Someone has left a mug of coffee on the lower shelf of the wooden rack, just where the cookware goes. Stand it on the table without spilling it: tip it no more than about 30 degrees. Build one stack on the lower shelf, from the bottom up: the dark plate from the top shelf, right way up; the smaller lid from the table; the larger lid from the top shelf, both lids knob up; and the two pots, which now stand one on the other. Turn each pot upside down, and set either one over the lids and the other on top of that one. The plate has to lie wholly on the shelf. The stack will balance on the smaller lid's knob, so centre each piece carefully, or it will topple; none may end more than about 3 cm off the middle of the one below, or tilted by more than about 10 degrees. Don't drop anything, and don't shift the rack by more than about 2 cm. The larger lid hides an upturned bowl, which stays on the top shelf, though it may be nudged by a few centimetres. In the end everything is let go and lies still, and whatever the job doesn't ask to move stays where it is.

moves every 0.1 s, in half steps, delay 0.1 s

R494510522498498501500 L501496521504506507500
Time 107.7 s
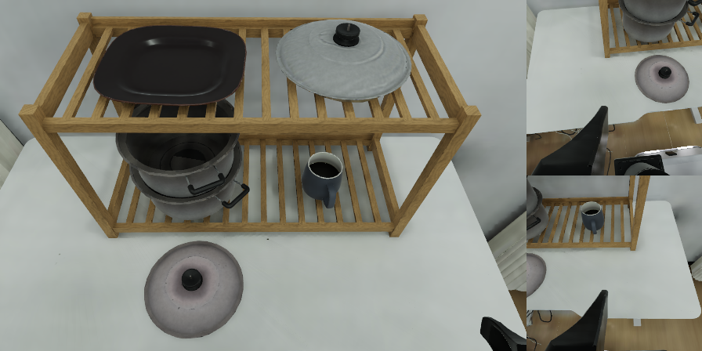C553 R577601272494566575600504505100 L428602265508568573599499489100

R490520546498494501500 L499492540509514515500
R483530569498492501500 L499486557515518521490
R479534578498492501500 L501484564516520523490
R477532579498490501500 L502484562516520523495
R476532580498490501500 L504484561516520523493
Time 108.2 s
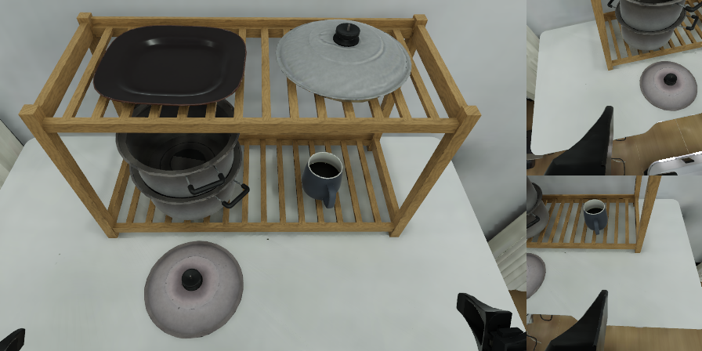C553 R576605280492568573600504507100 L428601272509565576598508482091

R476534580500492500500 L504484561517520525493
R474534581500492500500 L506484561517520525500
R473536579500494500500 L509484562517520525494
R473536579502494499500 L511482561519520524494
R474536574502494499500 L513484557519520524500
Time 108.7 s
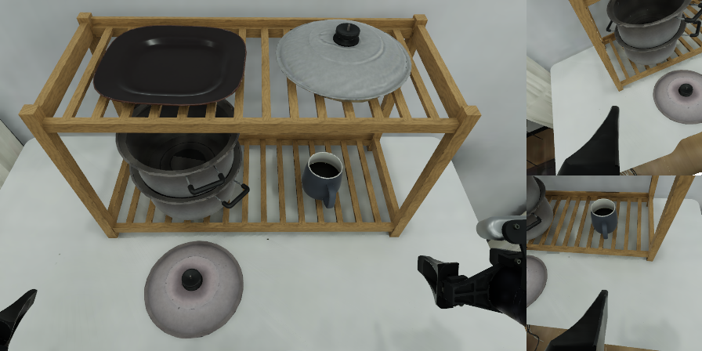C553 R570614298486570570599506513100 L429598284509558581591528470080

R471536573502492499500 L515484556519518524493
R470540574502492499500 L516484558517518525494
R470538571503492498500 L518482557517518525500
R467534573503492498500 L521482555517518525493
R465530577505492497500 L522484552517518525493
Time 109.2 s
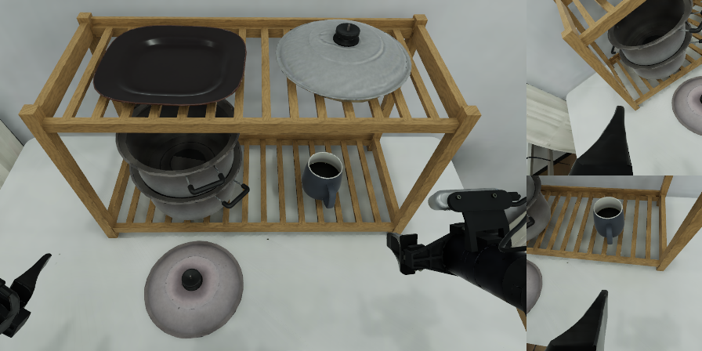C553 R565623312484572567598506517100 L432596295511551586581546463072

R464530580505492497500 L522484552517518525500
R464534580505494497500 L525484553518518522494
R464534580506496499500 L526482552518518522494
R463534578506496499500 L526482552518518522500
R463534578506494499500 L525482550518518522493
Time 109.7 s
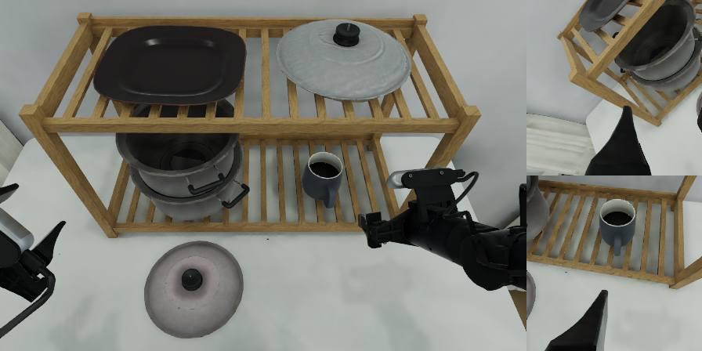C553 R558633326483573566598504522100 L436594305513543589566563459062

R463532578505494497500 L525480550517518520493
R463532578505494497500 L524478551517518520500
R461530579505494497500 L524474551517520520494
R464530580503494498500 L525470553518522522494
R466528576503496498500 L523470549518520522500
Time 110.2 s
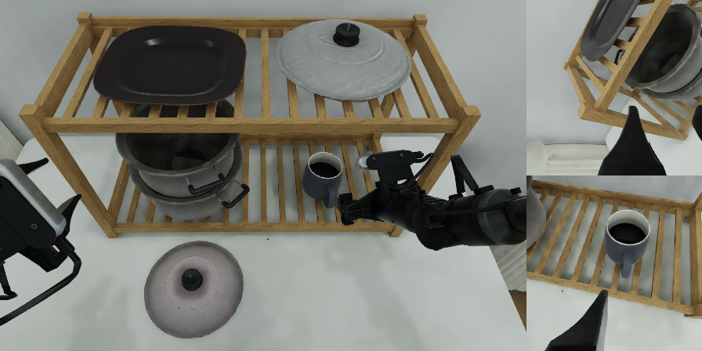C553 R552641342482573566597502525100 L440592315518538591549576458051

R469524570503496498500 L522468557520524525493
R470524562501494497500 L524468563522528529494
R479516538 L524466567523532531491
R487510517 L524464567521534532494
R493506504 L523464566521536532491
